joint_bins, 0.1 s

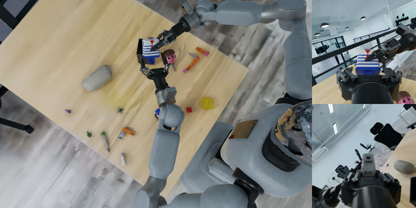R joints -9 32 -48 77 103 -22 -50, 564 -139 268, 33 94 -5, 60 -26 -76, 34. L joints 30 -57 37 -109 -36 18 -25, 551 -122 259, 77 -63 -11, -63 -72 -28, 91. Camera 251 250 1356, 14 -18 -97, -82 -57 -1

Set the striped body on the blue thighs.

128 128 128 128 128 128 128 0 132 135 128 120 128 127 126 229
